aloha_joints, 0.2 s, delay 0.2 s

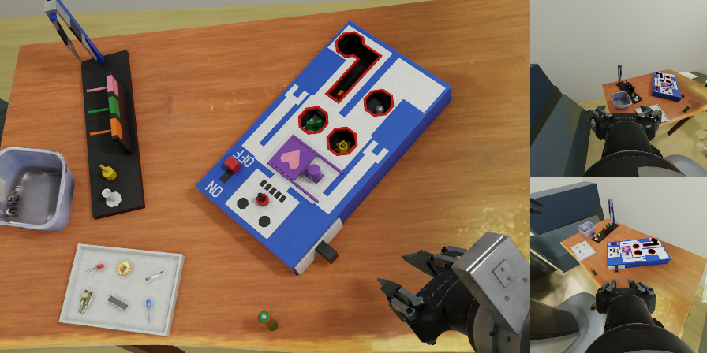R joints -87 29 20 125 38 -41 -18, 342 -172 106, 41 50 -76, 72 -69 -7, 33. L joints 128 -71 -73 -136 -27 30 32, 306 332 190, 78 -24 -57, -30 -95 -1, 102. Camera 152 -199 850, 36 21 -91, 8 -98 -19
[2.232, -1.236, -1.280, -2.373, -0.468, 0.523, 0.553, 1.00, -1.527, 0.504, 0.347, 2.188, 0.667, -0.724, -0.308, 0.32]

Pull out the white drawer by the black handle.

[2.232, -1.236, -1.280, -2.373, -0.468, 0.523, 0.553, 1.00, -0.543, 0.380, -0.735, 2.155, 1.056, -0.725, 0.106, 0.31]
